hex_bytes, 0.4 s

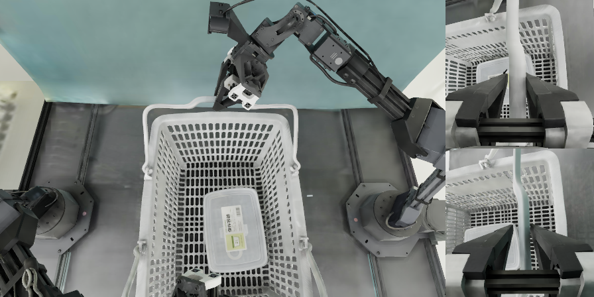R -1 478 313, -61 74 -28, 1 35 94, 16. L 24 472 -54, 61 75 28, -1 35 -94, 17. Camera 840, 2 92 40, 100 -2 0

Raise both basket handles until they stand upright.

83C5907AE7C08D67D5C5083B5A47B87B68D77CAC1D
